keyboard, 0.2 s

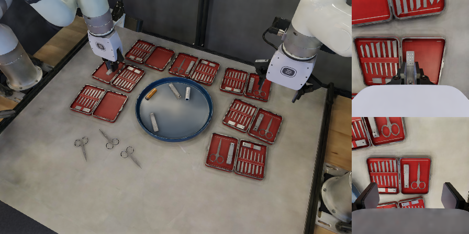R 281 576 461, 0 100 1, 88 0 -48, 89. L -233 665 658, -1 100 1, -89 -1 46, 13. Camera 703, -1 83 55, 100 1 0

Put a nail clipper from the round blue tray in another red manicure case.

R> x1 L> d1 f1 s1 x13
